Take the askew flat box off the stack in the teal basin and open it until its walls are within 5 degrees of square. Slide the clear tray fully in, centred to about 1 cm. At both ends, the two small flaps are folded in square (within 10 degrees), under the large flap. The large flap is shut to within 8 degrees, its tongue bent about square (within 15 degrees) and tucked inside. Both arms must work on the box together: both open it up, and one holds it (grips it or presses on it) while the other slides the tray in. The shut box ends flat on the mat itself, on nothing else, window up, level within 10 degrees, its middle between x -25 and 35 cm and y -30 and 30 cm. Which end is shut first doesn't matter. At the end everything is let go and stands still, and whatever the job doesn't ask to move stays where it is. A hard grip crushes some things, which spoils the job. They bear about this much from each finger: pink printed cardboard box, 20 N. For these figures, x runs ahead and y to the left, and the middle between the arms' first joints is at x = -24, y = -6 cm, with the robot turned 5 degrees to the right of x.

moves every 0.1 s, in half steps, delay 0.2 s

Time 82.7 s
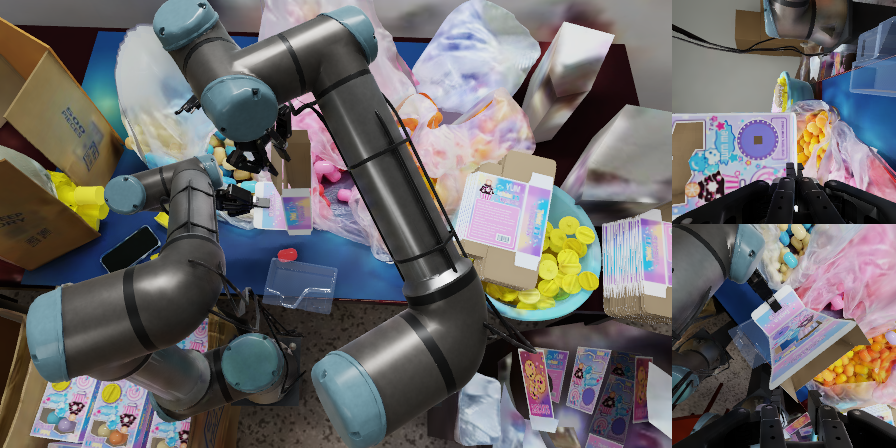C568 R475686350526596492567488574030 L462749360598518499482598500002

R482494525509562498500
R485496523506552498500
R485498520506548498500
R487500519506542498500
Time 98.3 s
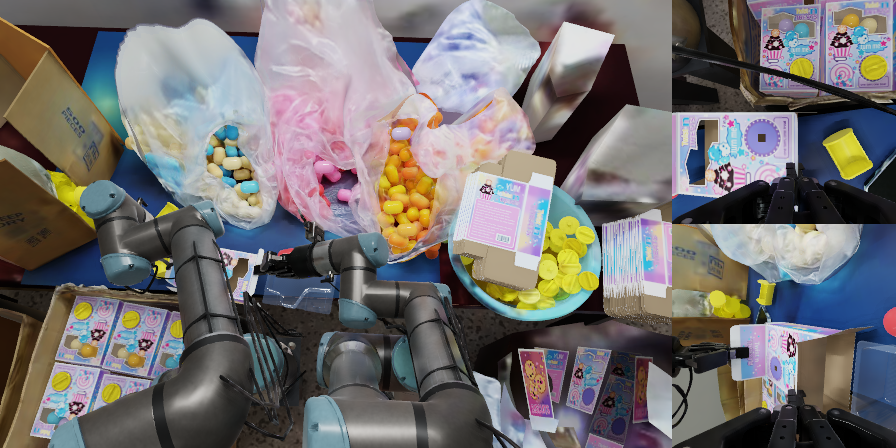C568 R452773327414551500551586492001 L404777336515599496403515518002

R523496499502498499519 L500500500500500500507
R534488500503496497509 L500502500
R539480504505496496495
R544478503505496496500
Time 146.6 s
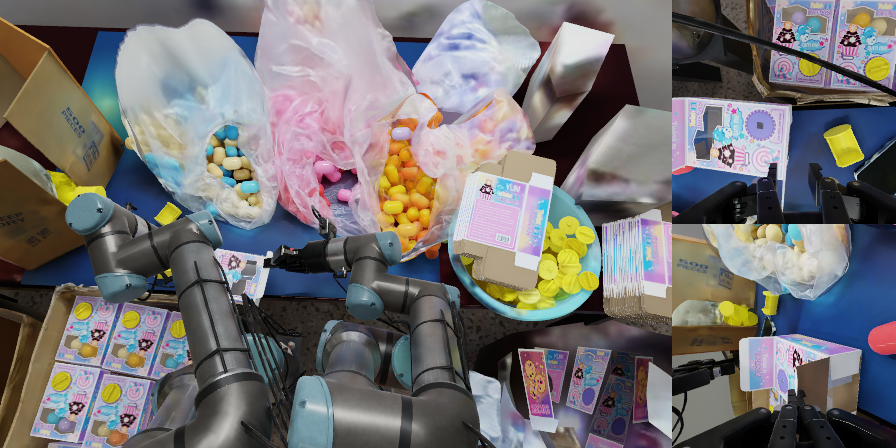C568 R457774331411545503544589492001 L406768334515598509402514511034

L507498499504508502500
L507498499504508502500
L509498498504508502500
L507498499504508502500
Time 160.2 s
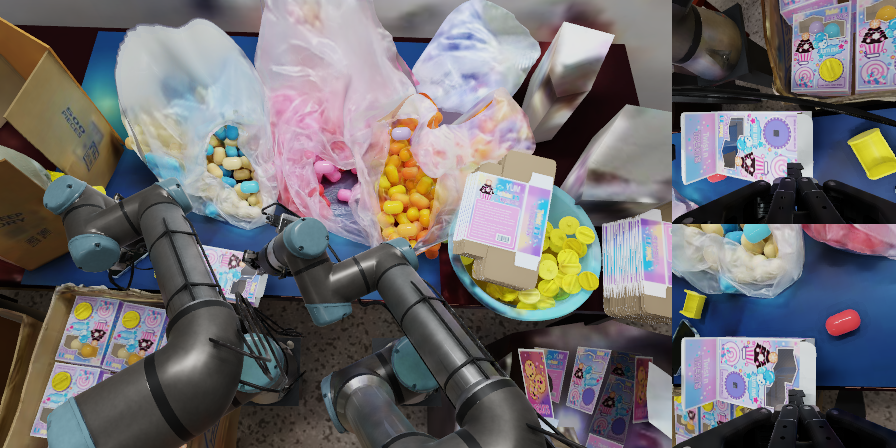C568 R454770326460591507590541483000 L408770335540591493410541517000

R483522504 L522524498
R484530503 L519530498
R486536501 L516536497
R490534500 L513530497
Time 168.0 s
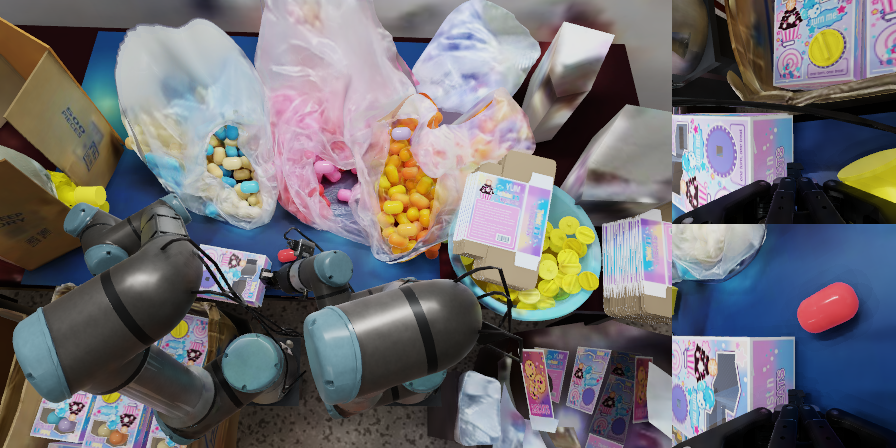C568 R456800325445583510581556484000 L407800335555583489418556516000

R497500503
R498500504
hold
hold
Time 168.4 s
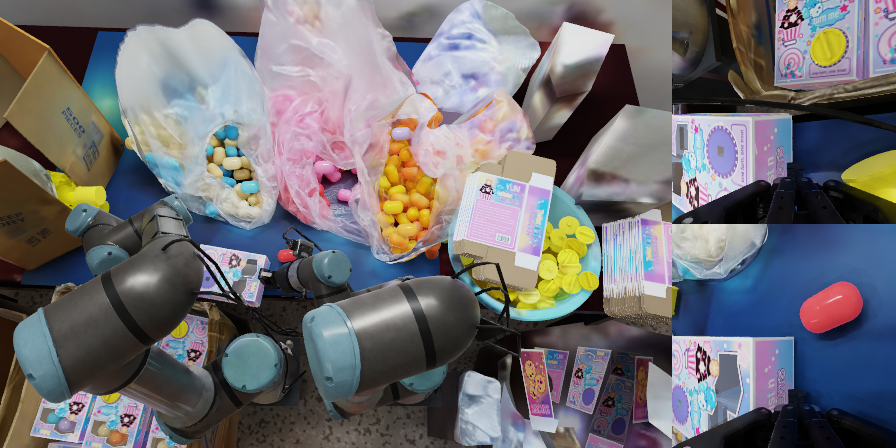C568 R455800325445583510581556484000 L408800335555583489418556516000

hold
hold
hold
hold
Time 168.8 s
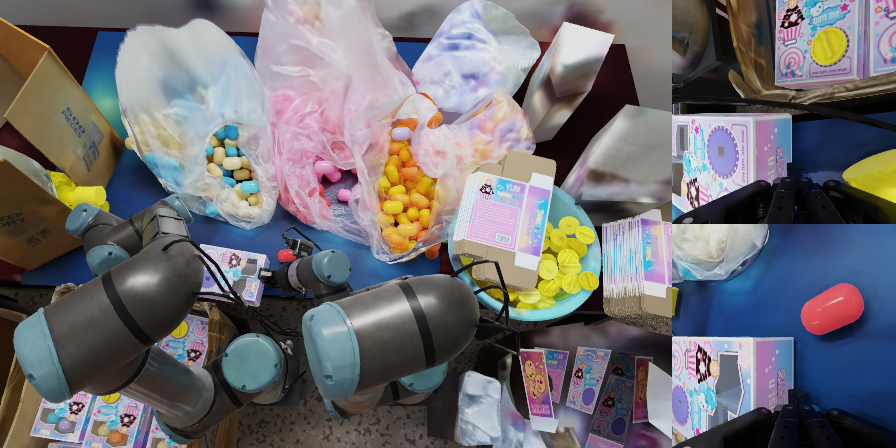C568 R455800326445583511581556484000 L408800335554583489418556516000

hold
R506490498 L493490501
R513480497 L487480503
R519470495 L480470504
R521468493 L477466503
R522464495499500498540 L475462505501500502540
R520462496500498497540 L478460505501500502540
R522458498499498496540 L479458507501500502540
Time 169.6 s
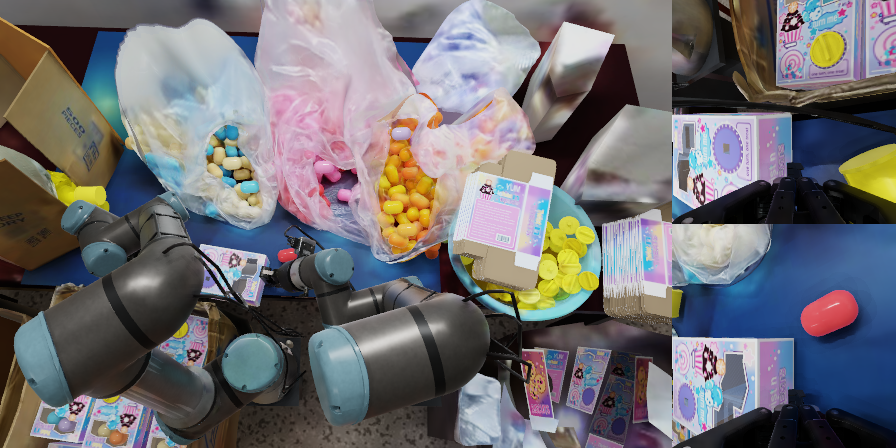C568 R457797326445583511581556484000 L406797335555583489418556516000

R520456502499498496540 L479456507501500504540
R520454502499500496540 L479454509501500504540
R520454502499500496540 L479454509501498504540
R516464500500500497540 L484464506501498504540
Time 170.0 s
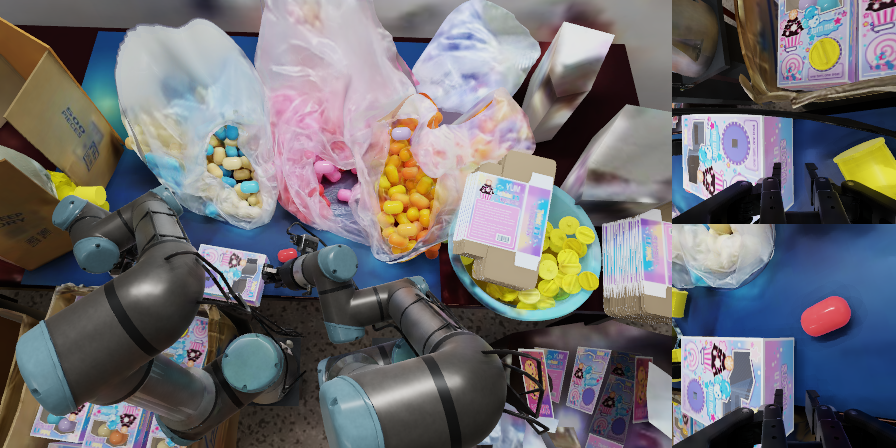C568 R460792325447584510583554484040 L404792336554584489418555516040

R516464500500500497540 L484464506501498504540
R517464502500500497534 L484464506501500504532
R517460502499500496521 L482460507501500504519
R518458503499500496506 L482458507
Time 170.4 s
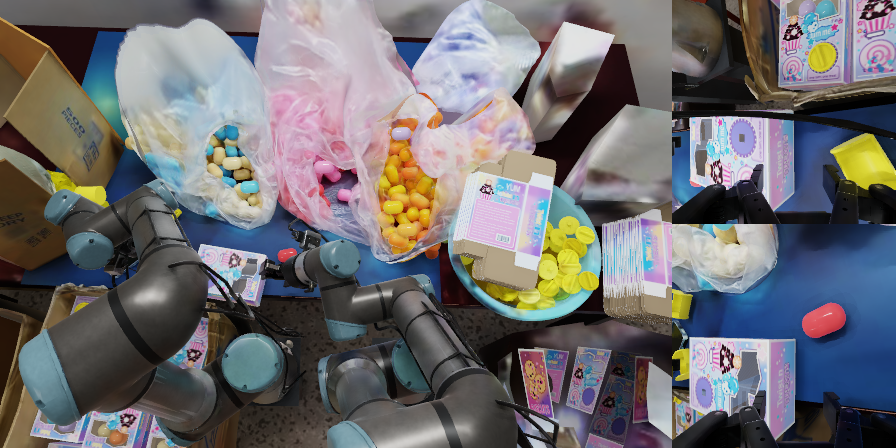C568 R461787325448585510583553484074 L402787337552585490417553516076

R518456503 L481454508501500504500
R518454503499500496500 L481454508
R518456503 L482456507501500504500
R518456503499500496500 L482456507501498504500
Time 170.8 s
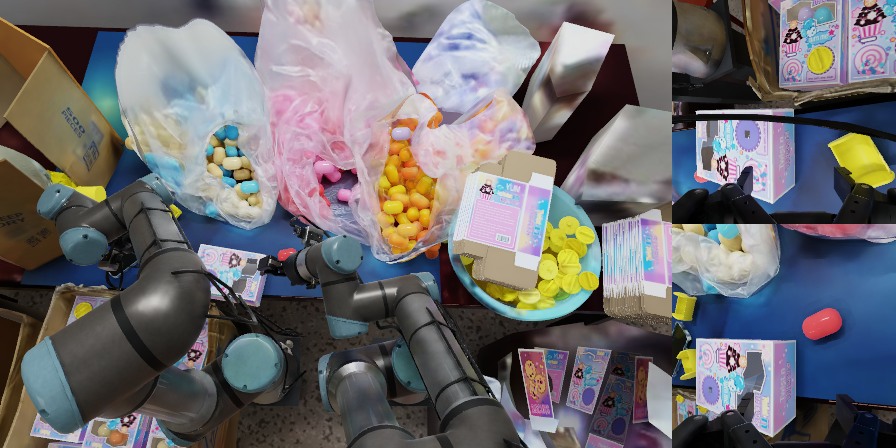C568 R464782326449586509584552484080 L400782338551585490416552516080

R518456503499500493500 L482456507501498507500
R520454502499500493500 L481454508501498507500
R520454502499500493500 L482454510501500507500
R520454502 L482454510
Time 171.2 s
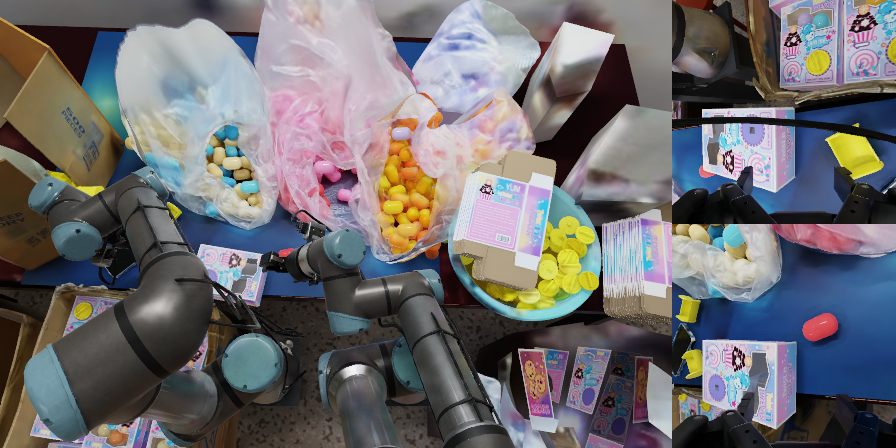C568 R466777326451587509585550484080 L398777339549587491415550516080

R520454502 L482452510501500504500
R518456503499500496500 L484456508
R513466503 L487466506
R508478501 L490478503
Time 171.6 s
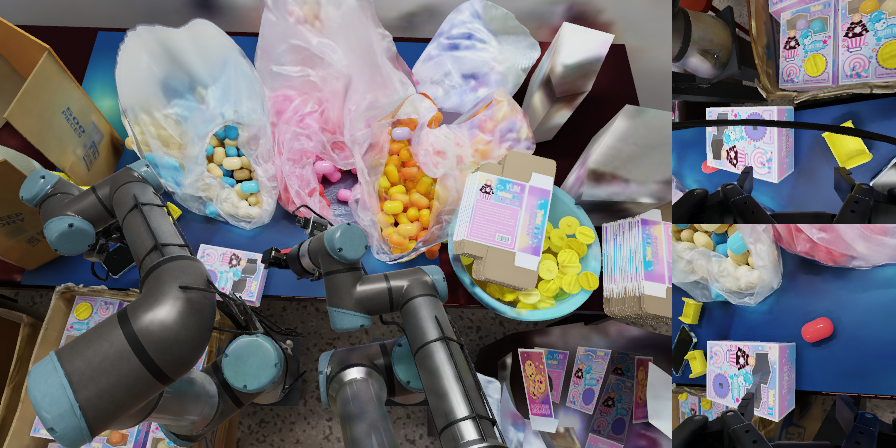C568 R468771327453588509586548484080 L396772340547588491414548516080

R506488501 L493488501
R503494500 L496494501
L497496500
hold
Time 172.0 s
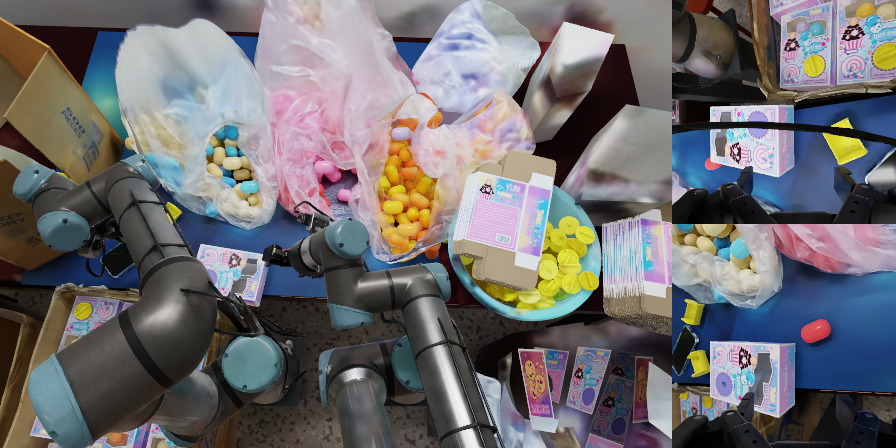C568 R469769327454588508587547484080 L395769341547588491414548516080

hold
hold
hold
hold
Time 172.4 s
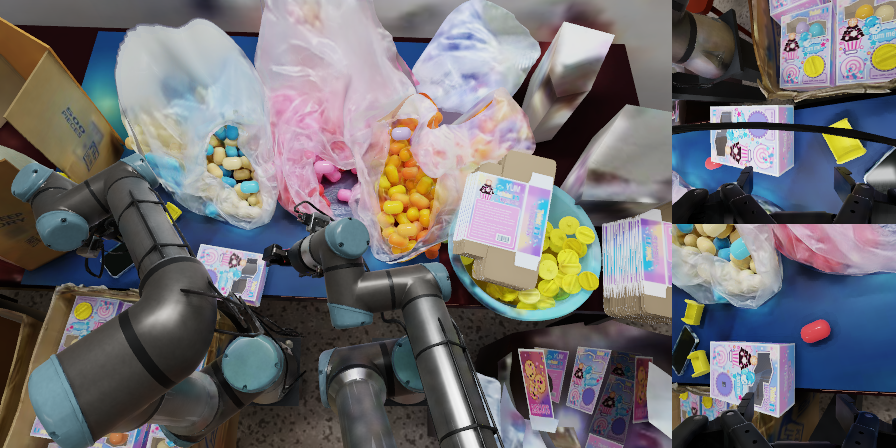C568 R469769327454588509587547484080 L395769341547588491414548516080

hold
hold
hold
hold
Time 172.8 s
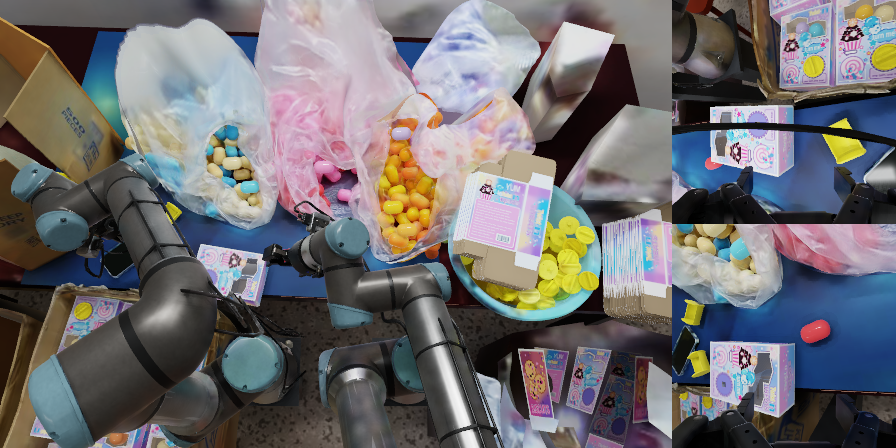C568 R469769327454588509587547484080 L395769341547588491414548516080

hold
hold
hold
hold
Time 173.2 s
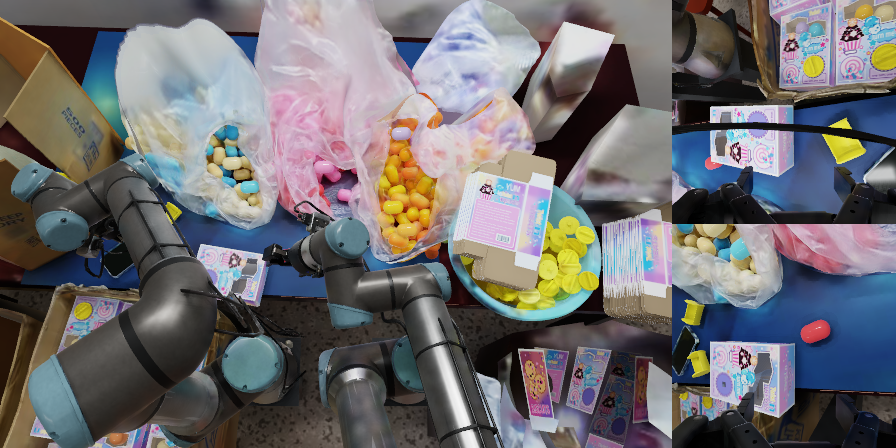C568 R469769327454588509587547484080 L395769341547588491414548516080

hold
hold
hold
hold
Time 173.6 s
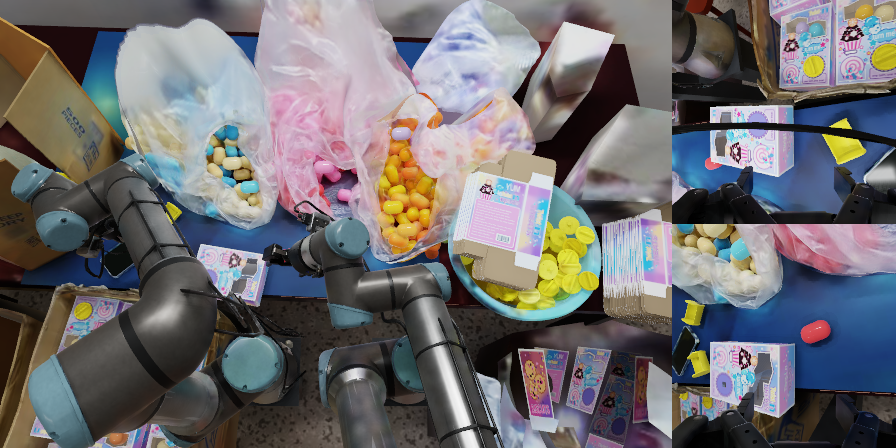C568 R469769327454588509587547484080 L395769341547588491414548516080

done
